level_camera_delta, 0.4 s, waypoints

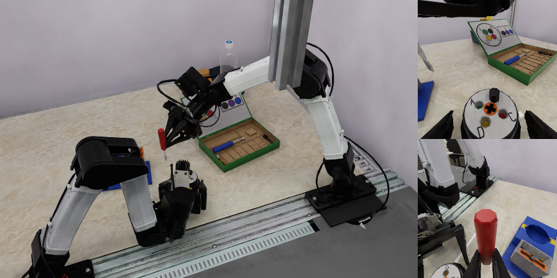R -121 752 883, -62 31 -72, -76 -3 65, 15. L -67 854 830, 13 15 98, 99 1 -13, 78. Camera 909, 0 64 77, 100 1 0

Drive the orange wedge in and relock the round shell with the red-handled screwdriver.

R551479473490483503485 L503497506501501498501
